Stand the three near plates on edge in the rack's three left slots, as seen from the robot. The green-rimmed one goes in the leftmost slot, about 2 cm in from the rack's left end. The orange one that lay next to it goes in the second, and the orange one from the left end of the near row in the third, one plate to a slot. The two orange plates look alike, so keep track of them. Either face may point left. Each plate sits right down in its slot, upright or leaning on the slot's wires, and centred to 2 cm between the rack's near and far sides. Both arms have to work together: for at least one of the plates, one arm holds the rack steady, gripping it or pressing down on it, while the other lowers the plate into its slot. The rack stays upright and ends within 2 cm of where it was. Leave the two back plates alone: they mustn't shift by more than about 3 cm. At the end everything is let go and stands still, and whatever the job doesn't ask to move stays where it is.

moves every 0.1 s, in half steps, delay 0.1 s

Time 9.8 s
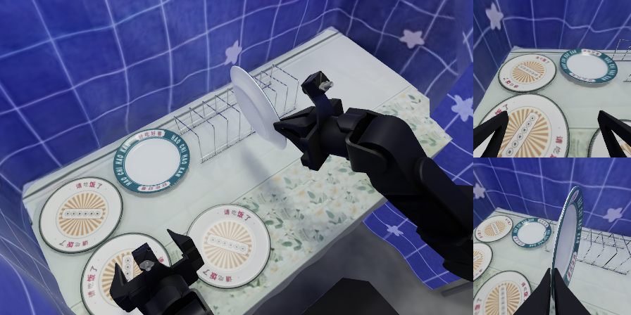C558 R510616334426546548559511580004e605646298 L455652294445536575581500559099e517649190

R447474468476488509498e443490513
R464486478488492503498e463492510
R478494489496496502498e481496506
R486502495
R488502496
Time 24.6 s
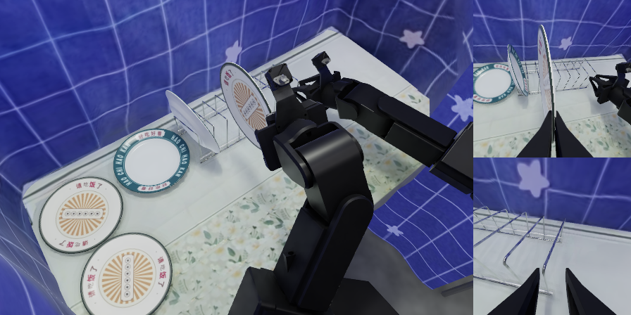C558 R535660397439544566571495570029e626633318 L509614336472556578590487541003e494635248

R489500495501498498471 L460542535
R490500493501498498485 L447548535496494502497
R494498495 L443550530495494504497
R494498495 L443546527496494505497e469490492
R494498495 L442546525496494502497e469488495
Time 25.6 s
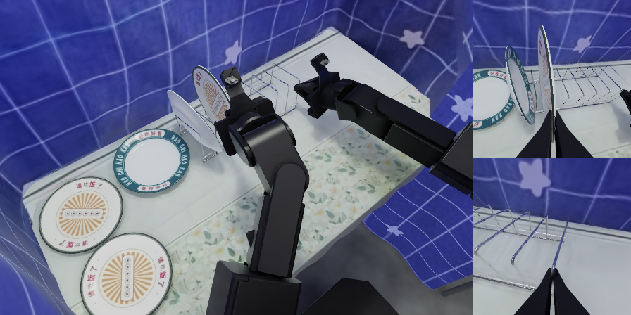C558 R535661396439544566571494570002e626633319 L493632355471555579590487542003e490633248

R495502496 L464542526
R497502498 L478530513e492494501
R497500498 L482528504500498493497e492498494
L483522500505500494497
L482530494504498495497
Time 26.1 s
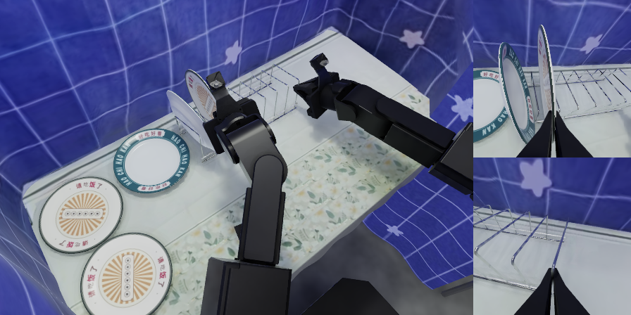C558 R534661396439544566571494570002e626633319 L490638360474553581590482541003e489632249

L478532489
L485536484496498495497
L489536485499498494497
L483534483501498496497
L481538481499498494497
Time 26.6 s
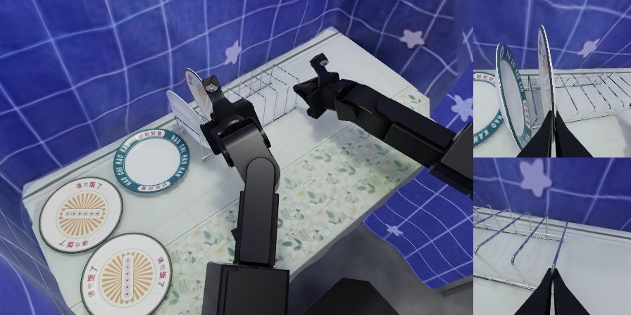C558 R534661396439544566571494570002e626633319 L489640361476551583589477540003e490633248

L483536480499496494497
L484536481498496493497e491506478
L486528482e487502483
L482520484
L489518487
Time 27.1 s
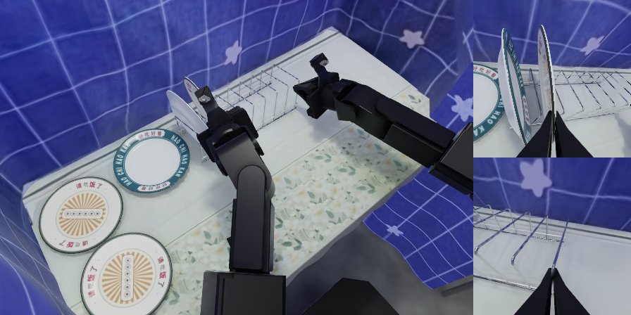C558 R534661396439544566571494570002e626633319 L487643359478551583587472541003e489634246

L494516488
L494516488
L494514488
L494510491
L498510493
L501508496
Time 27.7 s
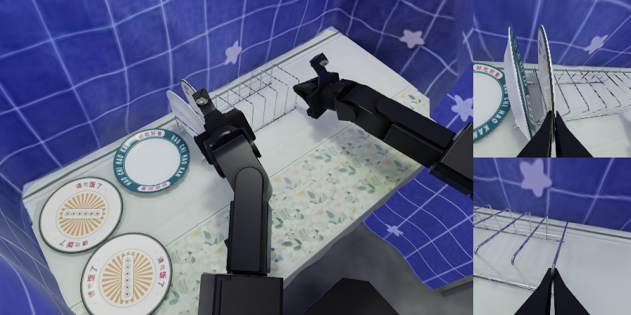C558 R534661396439544566571494570002e626633319 L486645358477552582587473541003e489634245

L500504497
hold
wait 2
L500500500500500500514
L500500497500500500510
L501498496500500500508
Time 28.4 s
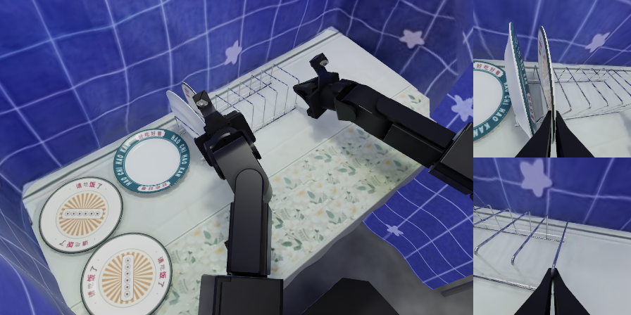C558 R534661396439544566571494570002e626633319 L486645358477552582587473541012e489634244

L502498494
L509478467
L518462441
L528448429504502501540
L529444430506504502540
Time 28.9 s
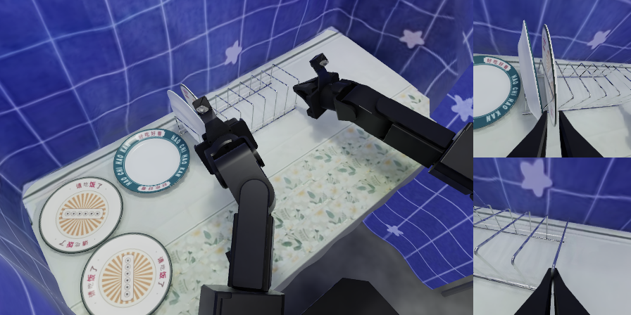C558 R534661396439544566571494570002e626633319 L487641348475554580586475544026e488636240

L526458462507504500540
L512476487504502501540
L506492502501502498540
L505496504500502500526
L503498502500500500510
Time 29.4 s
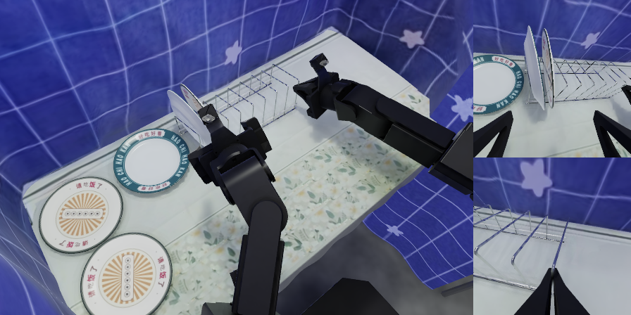C558 R534661396439544566571494570002e626633319 L490636343476552582587474542097e487637235

L503498502
L503496502
L503496502
L503498502
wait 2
L498498499e501502498
L491494498504498505500e505504494
L479488495509494512500e508508486
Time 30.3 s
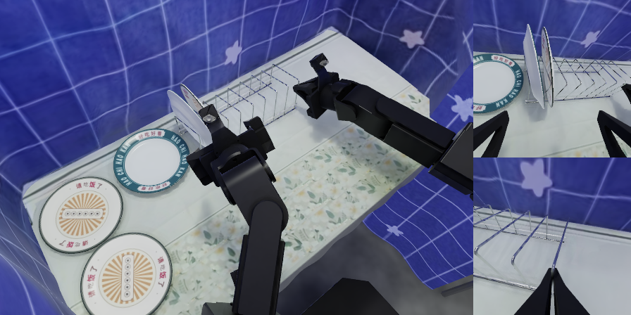C558 R534661396439544566571494570002e626633319 L490636343475551582588476542098e487638234

L471486489509494514500e514514478
L464488478511492518500e521520468
L456482472513488522500e524522463
L455478467513488527500e530524460
L451476459515486531500e533524455
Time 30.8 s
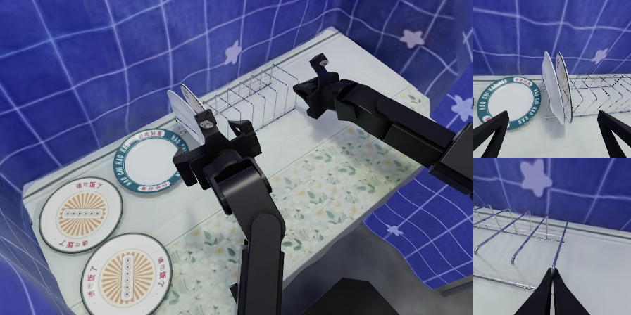C558 R534661396439544566571494570002e626633319 L480630339459534585589492546098e491641228

L451478452512486534500e538526451
L456482445507488538500e544526448
L455484440505486541500e546524444
L460486436501486543500e549522444
L467496434495488544500e551520441
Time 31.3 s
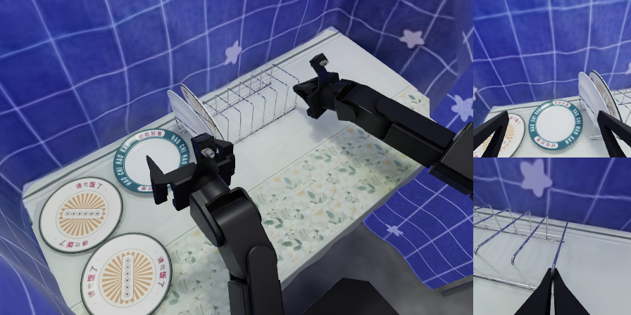C558 R534661396439544566571494570002e626633319 L468624327442508581580524555098e500646215

L471502429491490546500e555518436
L475514427484492545500e556514434
L478524425478492543500e557510433
L483534425472494541500e557506435
L485544427467496538500e557502435
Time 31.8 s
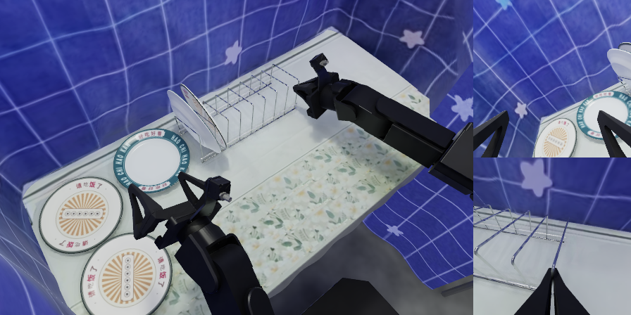C558 R534661396439544566571494570002e626633319 L463627311439493579557566549098e511649200

L484552424462496534500e556500437
L485558422460496530500e554496440
L486562421460498528500e554492443
L488568419456498522500e553490445
L486568415458496516500e550488450
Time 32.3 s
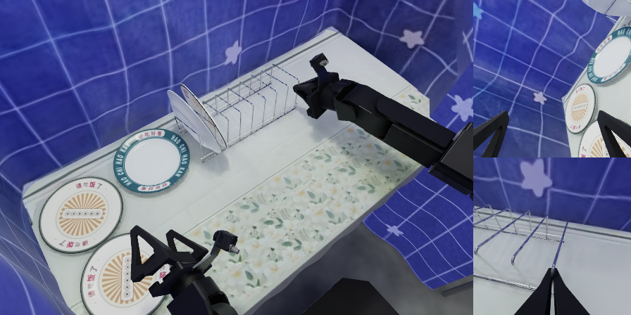C558 R534661396439544566571494570002e626633319 L461643293441505580532593517098e523648186

L487562416461496513500e544486453
L489560417460496510500e541486458
L490552423465498507500e536486464
L492542430471496506500e534488470
L492534440476494505500e528490476
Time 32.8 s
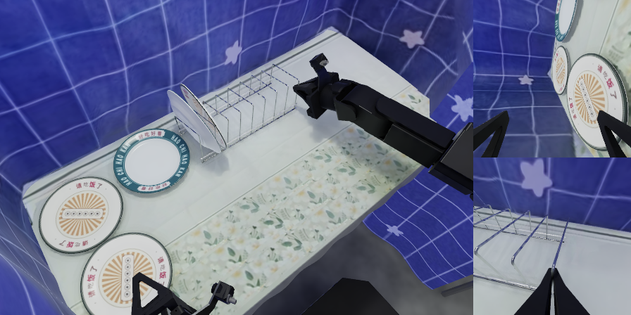C558 R534661396439544566571494570002e626633319 L458657275439525575521597484098e530646176

L498524456483496500500e522492484
L497514470490498500500e517496490
L497500483e511498495
L500502490
L502502491
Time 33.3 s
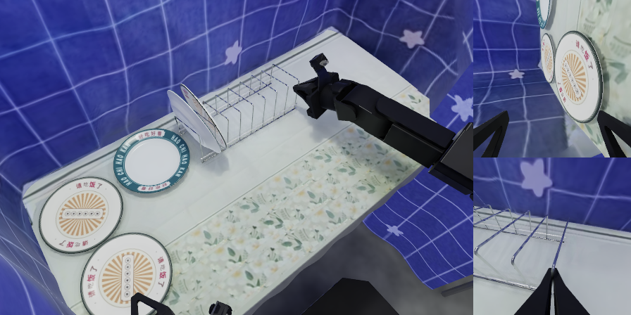C558 R534661396439544566571494570002e626633319 L457660270438531572520595477098e533644174

L500502493
L502502491
L502502491
L500502493
hold
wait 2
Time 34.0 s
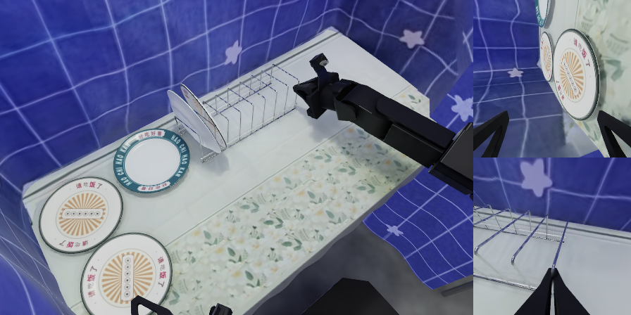C558 R534661396439544566571494570002e626633319 L457661269438531572521595477098e534644173

hold
L496516505
L493530510
L491546513
L488550516
L481526526
L479510532
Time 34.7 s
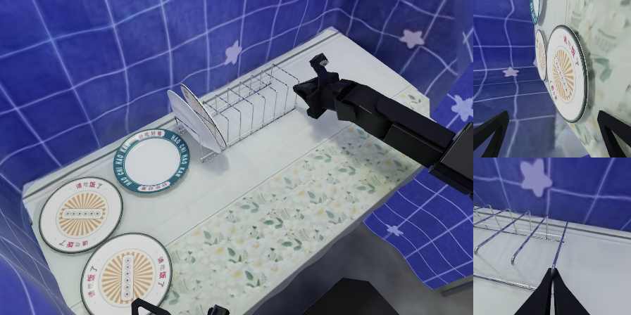C558 R534661396439544566571494570002e626633319 L455667270437531571520595477098e533645175

L478504533
L479504532
L479504532
L479504532
L485504524
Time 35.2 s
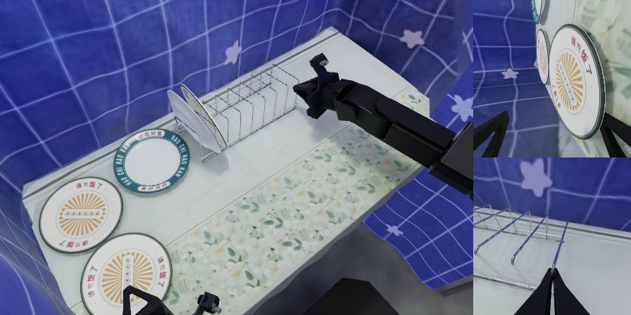C558 R534661396439544566571494570002e626633319 L451667275437530571521595478098e530647180

L492504514
L498504509497502500481
L501502506498502499481
L501500506500502500470
L502498504500502500481
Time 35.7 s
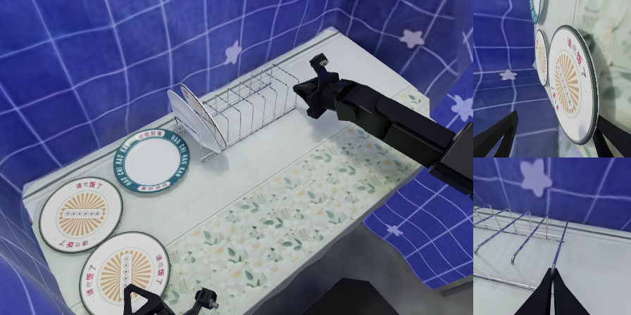C558 R534661396439544566571494570002e626633319 L451667276437532571522595477070e528647181

L500500503497502498470
L499496504495502496482
L500490507495502496471
L498486506495502496481
L498486506495502496470
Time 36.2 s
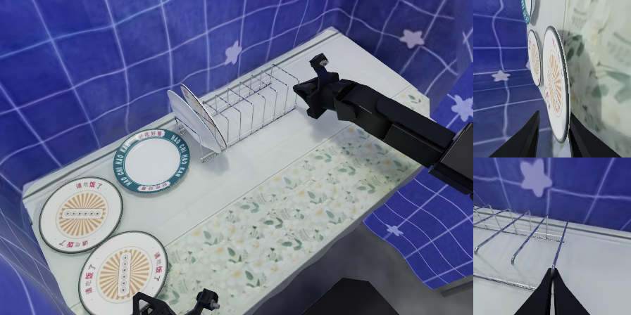C558 R534661396439544566571494570002e626633319 L452670275439539569527592472018e528647181

L497484508497502498482
L493482510499502502494
L490484510
L499476502
L509466492
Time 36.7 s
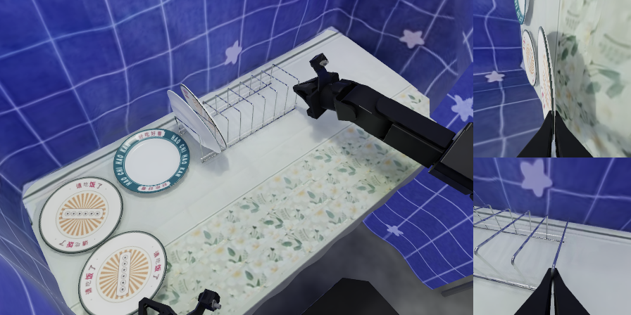C558 R534661396439544566571494570002e626633319 L453669274440543567530590469002e529647181

L515444483
L517434477
L515420483
L508410486505502506498
L500436493505502506498
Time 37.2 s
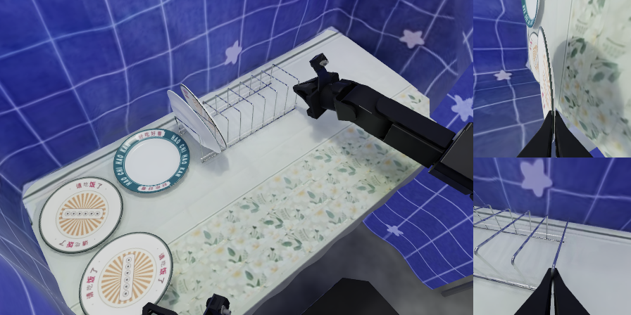C558 R534661396439544566571494570002e626633319 L458659270441544568530590468002e531646178

L495466496504502505498
L496492499
L496494499
L494494501
L496494499
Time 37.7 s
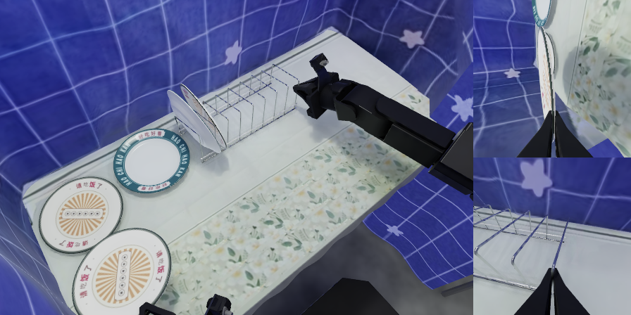C558 R534661396439544566571494570002e626633319 L458653270440542569528591469002e530646177

L497494500
L499496502
L499496502
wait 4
L501494508503500500498e498502506
L503480527510500503498e493504512
L507460555521500505498e487508525
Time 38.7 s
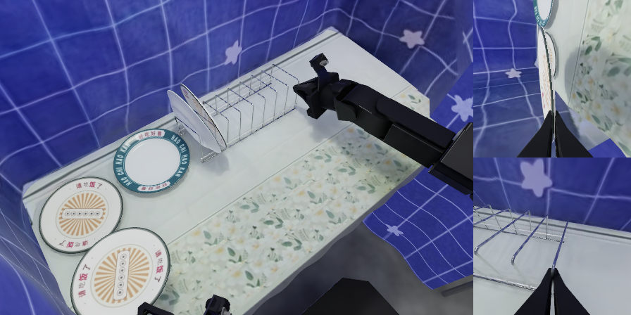C558 R534661396439544566571494570002e626633319 L457651270439539569527592472003e528646178

L514438585532500506498e478514543
L519416606544500505498e471518560
L526406613550498500498e469518572
L533396614555496496498e467518582
L541390612561496488498e467516592
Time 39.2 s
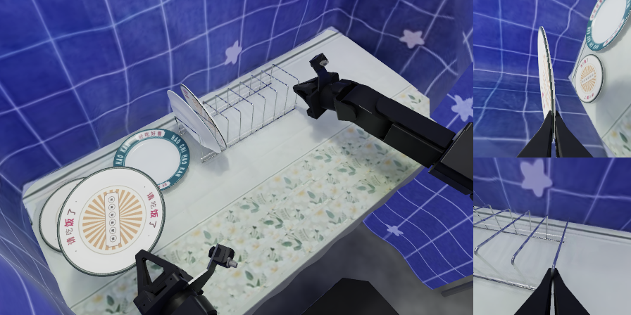C558 R534661396439544566571494570002e626633319 L460628291434507575523597512003e522649189

L547390604563494479498e462510599
L550398594561494468498e460506605
L556410589558498458498e459500609
L562428585551502451498e460492612
L569448585543508445498e461484613
